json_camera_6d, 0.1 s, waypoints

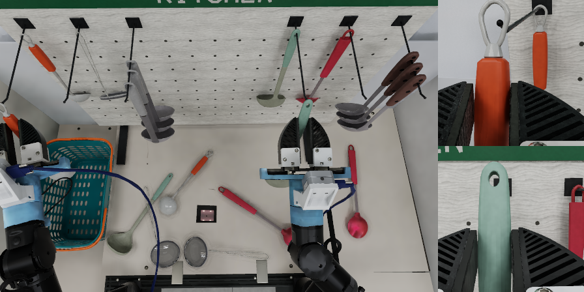R 160 -41 543, -2 -100 8, 100 -1 1, 19. L -387 -33 541, -29 -92 26, 95 -24 18, 20. Camera 1021, 1 -32 -95
{"right": {"position": [0.160, -0.041, 0.543], "rotation": [0.011, -0.084, -0.996, 1.000, -0.014, 0.012], "gripper": 0.019}, "left": {"position": [-0.387, -0.033, 0.541], "rotation": [0.104, -0.297, -0.949, 0.952, -0.245, 0.181], "gripper": 0.020}}

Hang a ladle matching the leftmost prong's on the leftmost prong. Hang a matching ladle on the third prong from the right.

{"right": {"position": [0.160, -0.048, 0.551], "rotation": [0.000, -0.096, -0.995, 1.000, 0.002, 0.000], "gripper": 0.000}, "left": {"position": [-0.388, -0.033, 0.541], "rotation": [0.107, -0.295, -0.949, 0.955, -0.235, 0.181], "gripper": 0.000}}
